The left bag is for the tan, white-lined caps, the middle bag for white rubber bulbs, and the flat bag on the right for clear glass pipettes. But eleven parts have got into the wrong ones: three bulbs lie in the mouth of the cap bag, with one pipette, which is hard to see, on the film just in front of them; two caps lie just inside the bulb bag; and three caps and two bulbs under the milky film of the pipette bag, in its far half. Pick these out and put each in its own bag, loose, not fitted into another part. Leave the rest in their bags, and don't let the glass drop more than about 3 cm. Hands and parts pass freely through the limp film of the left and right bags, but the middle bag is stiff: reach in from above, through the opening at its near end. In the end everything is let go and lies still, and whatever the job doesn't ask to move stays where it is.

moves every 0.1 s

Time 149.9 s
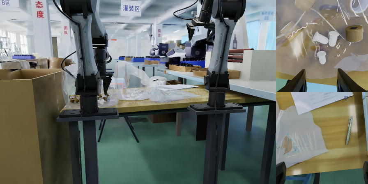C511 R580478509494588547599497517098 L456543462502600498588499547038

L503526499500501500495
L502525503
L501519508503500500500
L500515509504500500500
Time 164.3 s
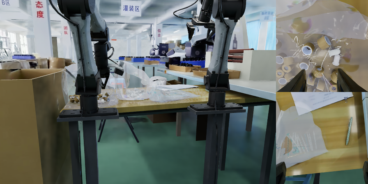C511 R580478509494588548599497517098 L456535478501599514514514402040

L475508483480487483500
L492515484487495487500
L501519487493500491500
L506513491497502495500
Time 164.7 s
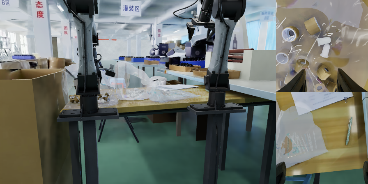C511 R580478509494588548599497517098 L450541474511599500524497403040

L506507494499503497500
L504500500
L504498501
L504498500
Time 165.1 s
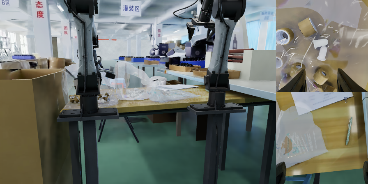C511 R580478509494588548599497517098 L450543474511599500523497403040

L504498499
L504498498
L505498498
L504498498
L505498498
L505498498
L505498498
L504498498
L504498498
L504498498
L504498498
L504498498
L503498498
L503498498
L503498498
L504498498
L503498498
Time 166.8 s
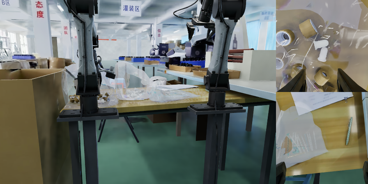C511 R580478509494588548599497517098 L451543474512599500523498403040

L503498498
L503498497
L503498497
L503498498
L502498497
L504507500499505499496
L505516502499511499500
L506524502499510499500
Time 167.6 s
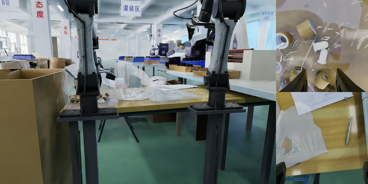C511 R580478509494588548599497517098 L451545474513599498519496402037

L506527502500507499500
L506522504502504499500
L505517506503503499500
L504509507503502500500
